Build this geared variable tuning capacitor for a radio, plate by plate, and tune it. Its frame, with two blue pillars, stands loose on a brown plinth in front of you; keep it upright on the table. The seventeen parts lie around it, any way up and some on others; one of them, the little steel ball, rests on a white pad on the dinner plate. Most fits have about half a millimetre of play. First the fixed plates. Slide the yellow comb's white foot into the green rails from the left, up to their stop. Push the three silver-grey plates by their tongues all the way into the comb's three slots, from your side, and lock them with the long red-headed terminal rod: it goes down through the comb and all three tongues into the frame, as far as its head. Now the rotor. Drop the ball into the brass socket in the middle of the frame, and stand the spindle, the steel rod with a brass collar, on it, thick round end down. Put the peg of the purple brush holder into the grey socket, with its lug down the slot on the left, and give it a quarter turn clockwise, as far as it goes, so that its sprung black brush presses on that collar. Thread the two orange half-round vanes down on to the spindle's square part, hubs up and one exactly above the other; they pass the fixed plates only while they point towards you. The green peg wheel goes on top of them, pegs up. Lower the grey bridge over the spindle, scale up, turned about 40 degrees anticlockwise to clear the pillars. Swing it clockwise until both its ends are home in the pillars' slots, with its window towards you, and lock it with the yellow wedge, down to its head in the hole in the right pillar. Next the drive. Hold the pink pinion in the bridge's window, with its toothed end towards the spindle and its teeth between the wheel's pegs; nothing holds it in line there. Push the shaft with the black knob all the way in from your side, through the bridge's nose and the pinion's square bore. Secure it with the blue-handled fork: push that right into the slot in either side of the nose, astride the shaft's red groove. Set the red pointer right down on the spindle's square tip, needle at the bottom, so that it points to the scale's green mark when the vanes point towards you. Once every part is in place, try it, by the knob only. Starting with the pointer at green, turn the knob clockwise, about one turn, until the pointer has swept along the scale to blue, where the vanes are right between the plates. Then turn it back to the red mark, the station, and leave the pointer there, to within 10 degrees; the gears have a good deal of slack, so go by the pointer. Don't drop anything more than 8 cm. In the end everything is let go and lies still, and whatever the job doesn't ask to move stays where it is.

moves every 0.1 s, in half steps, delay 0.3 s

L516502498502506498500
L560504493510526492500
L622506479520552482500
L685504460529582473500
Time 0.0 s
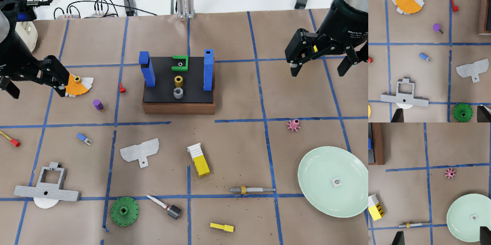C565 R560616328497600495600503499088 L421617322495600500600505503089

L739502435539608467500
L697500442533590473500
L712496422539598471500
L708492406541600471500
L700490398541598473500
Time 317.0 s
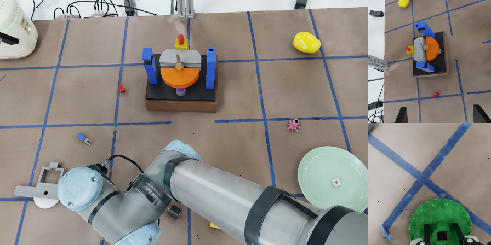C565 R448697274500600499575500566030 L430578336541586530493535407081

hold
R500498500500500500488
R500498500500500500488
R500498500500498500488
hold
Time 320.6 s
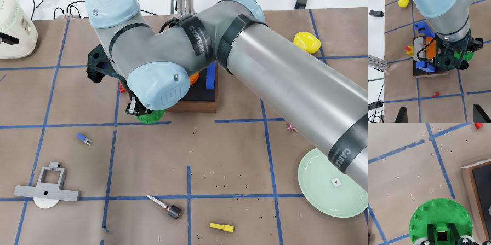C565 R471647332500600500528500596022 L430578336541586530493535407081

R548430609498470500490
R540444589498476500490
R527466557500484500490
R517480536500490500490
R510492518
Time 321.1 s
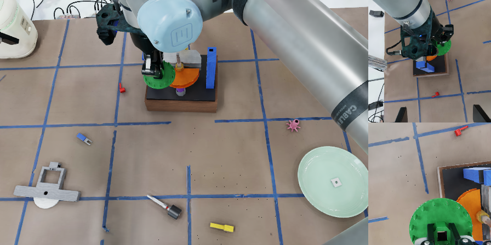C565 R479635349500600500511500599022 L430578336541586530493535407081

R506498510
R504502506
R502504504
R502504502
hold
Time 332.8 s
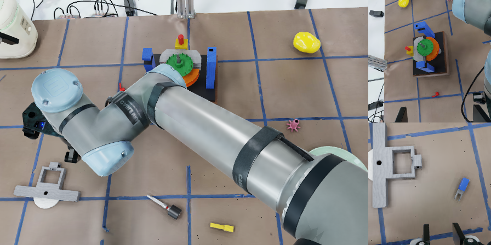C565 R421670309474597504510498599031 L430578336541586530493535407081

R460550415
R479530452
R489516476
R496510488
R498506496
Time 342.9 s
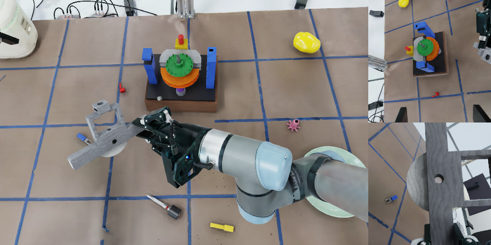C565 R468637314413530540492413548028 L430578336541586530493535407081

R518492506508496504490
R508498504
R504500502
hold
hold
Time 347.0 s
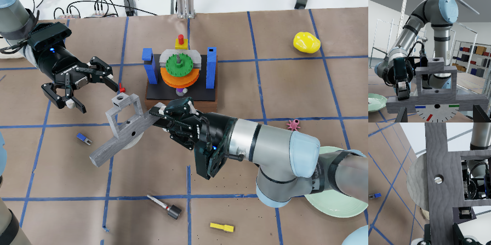C565 R476632317409519537496407536028 L453620319576498435436475427081

L533498469
L533498471
L531498471
L527496473
L525496475
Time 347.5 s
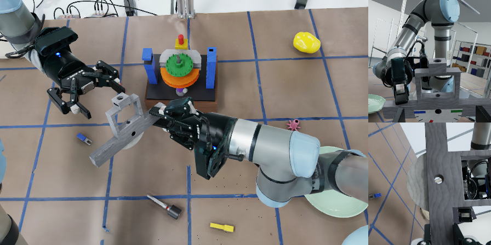C565 R476632317409519537496407536028 L457620316576498435436475427086

L524498478
L522498480500502502500
L518498484
L516498486
L514498486
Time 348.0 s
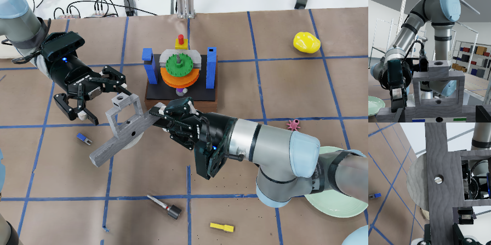C565 R476632317409519537496407536028 L461619312576498435436475427086

L514498488
L512498488
L512498488
L510498488
L510498490
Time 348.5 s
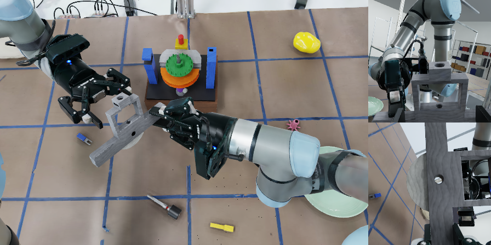C565 R476632317409519537496407536028 L463619310575498434436475428086

L508498490
L508498492
L508498492
L506500492
L506500492
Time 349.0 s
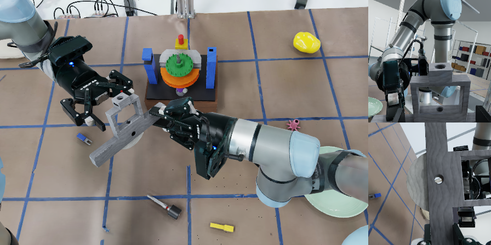C565 R476632317409519537496407536028 L465619309575498434436474428086

L506500492
L506498492
L506498492
L506498494
L508498494
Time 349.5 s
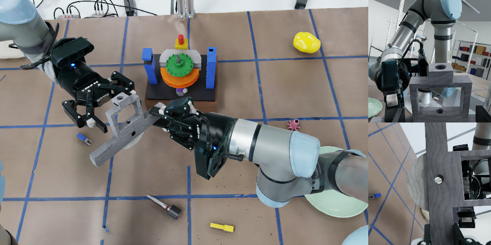C565 R476632317409519537496407536028 L466619308575498434436474428086

L508498494
L506498494
L504498494
L502498496
L502500496
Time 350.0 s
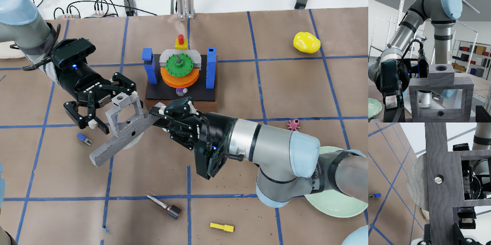C565 R476632317409519537496407536028 L467619307575498434436474428086

hold
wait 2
L500498500500500500472
L500498500500500500472
L500500500500500500472
hold
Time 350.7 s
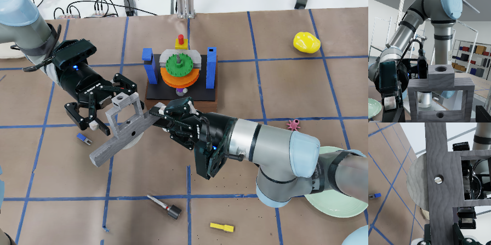C565 R476632317409519537496407536028 L467619306575498434436474428086

L500500500500500500483
L500500500500500500488
L500500500500500500488
L500500500500500500488
hold
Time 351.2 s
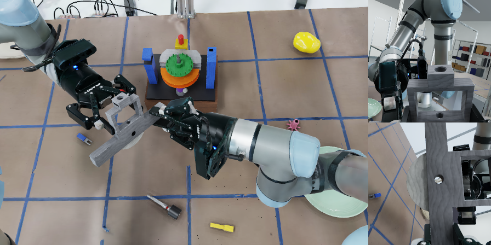C565 R476632317409519537496407536028 L467619306575498434436474428070

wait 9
R500500500500500500514
R500500500500500500510
R500500500500500500510
R500500500500500500510
R500500500500500500509
hold
hold
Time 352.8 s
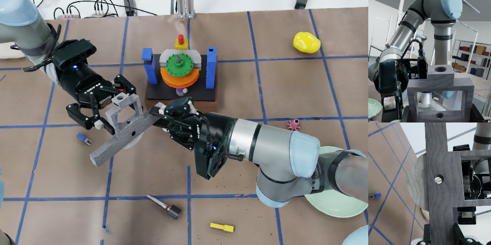C565 R476632317409519537496407536035 L467619306575498434436474428070

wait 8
R510498496
R518496492
R530494487
R538492485
R542490483
R540490485
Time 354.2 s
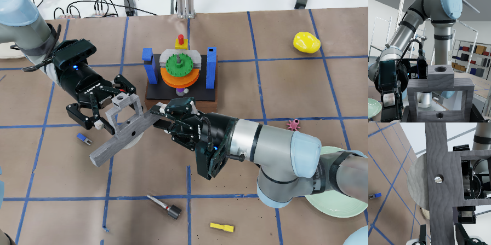C565 R477631316409519537496407536038 L467619306575498434436474428070

R540488489498500498500
R542486493498500494500
R544484497496500492500
R544482499496500490500
R544480499496500490500
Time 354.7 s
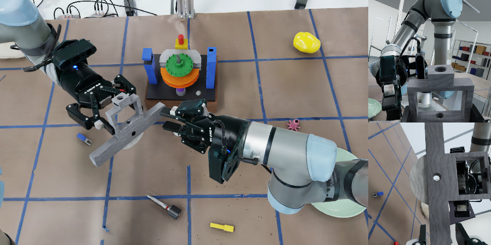C565 R483630314409519537495407536038 L467619306575498434436474428070

R560468513492500482500
R558466513492500482500
R574456522489500474500
R566460519489500476500
R583448526487500468500
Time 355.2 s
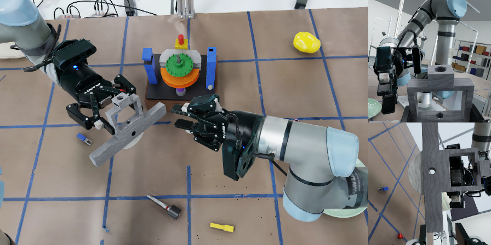C565 R490627315410525536490408539038 L467619306575498434436474428070

R568456521489500472500
R587444526487500466500
R603434532483498458500
R621422539481498452500
R635412543479498446500
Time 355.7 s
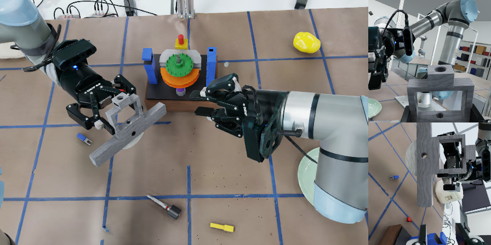C565 R500621319415539535478413544038 L467619306575498434436474428070

R641408543477498444500
R645404543477500442500
R647404545477500442500
R647406545477500442500
R645408545477500444500
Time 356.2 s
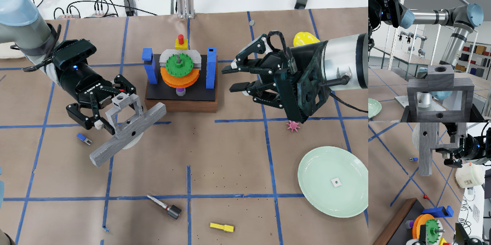C565 R518610326427562530458426552038 L467619306575498434436474428070

R621424537481500454500
R597438530483500462500
R562460519489500476500
R538476511494500484500
R520488506496500492500
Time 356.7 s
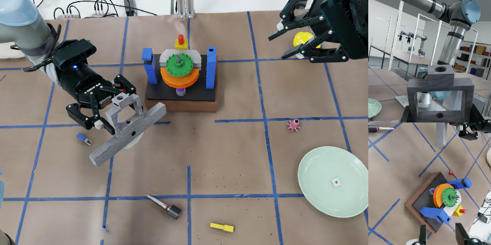C565 R539596333448583521439447559038 L467619306575498434436474428070

R510494502
R504498502
R502498500
hold
hold
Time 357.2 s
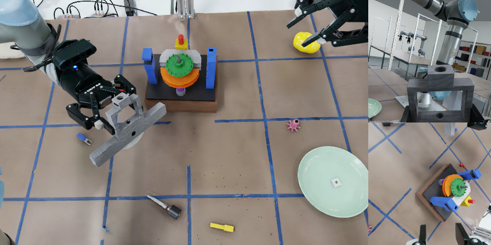C565 R545592335456588518435455561038 L467619306575498434436474428070

L500502498504504502490
L502510492514516508490
L504520484528534517490
L504534484547552529490
L504546496567568543490
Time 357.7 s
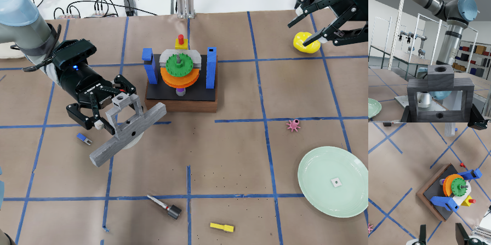C565 R546592335456588518435455561038 L467619306575499434436475428070

L505550524585576556490
L509546562601578568490
L518526606616572574490
L531496643624562573490
L546460667627548567490
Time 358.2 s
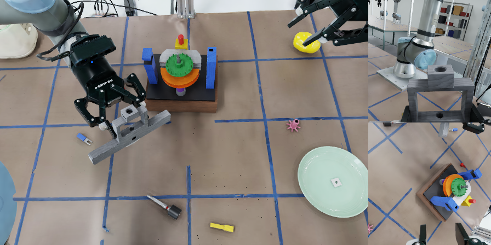C565 R545592335456588518435455561038 L468625305551529419421480442070

L558430671621534557490
L561414655607522544490
L553418621583512530490
L538436581554506519490
L523458548532502509490
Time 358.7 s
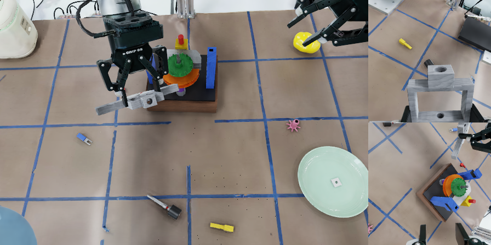C565 R545592335456588518435455561038 L472625324507584446412479457070

L513476524516502506490
L506486512508500502490
L502492506
L502494504
L500496502
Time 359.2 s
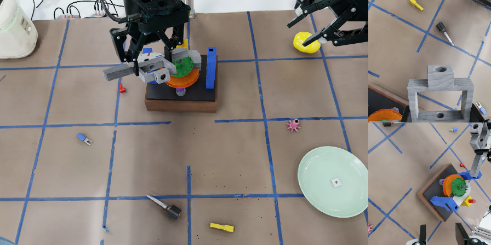C565 R545592335456588518435455561038 L478617336496596471412483455070

hold
hold
hold
hold
L502506506502500500490
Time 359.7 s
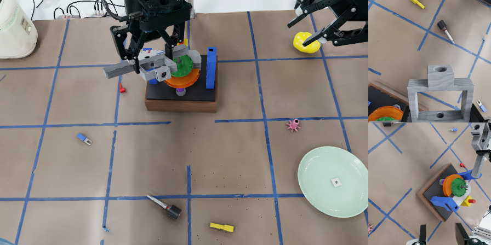C565 R545592335456588518435455561038 L478616337496596473412483455070

L506522522508502502490
L513542546518502506490
L521564570528502507490
L532584593538500509490
L540598609546500509490
L546602617550498509490
L550600617554496509490
L550592609554496507490
